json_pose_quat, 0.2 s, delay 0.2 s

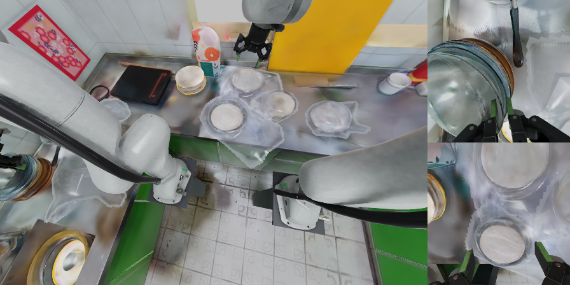R 509 -7 458, 2 21 -98, -9 -97 -21, 88. L -104 924 399, -11 27 -96, 35 -89 -29, 16. Camera -91 10 924, 37 14 -92, 16 -98 -9
{"right": {"position": [0.509, -0.007, 0.458], "rotation": [0.106, -0.993, 0.047, -0.003], "gripper": 0.088}, "left": {"position": [-0.104, 0.924, 0.399], "rotation": [0.145, -0.971, -0.186, 0.027], "gripper": 0.016}}

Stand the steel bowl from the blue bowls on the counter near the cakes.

{"left": {"position": [-0.105, 0.926, 0.398], "rotation": [0.145, -0.972, -0.185, 0.027], "gripper": 0.000}}
